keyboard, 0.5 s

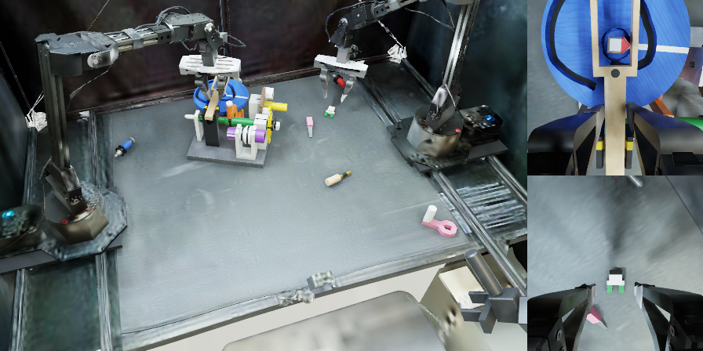R 208 817 1057, -10 97 -23, 92 1 -38, 42. L -135 727 943, 3 99 11, 99 -2 -13, 20. Camera 864, 0 74 67, 100 0 0

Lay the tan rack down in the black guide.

L> f2 x19
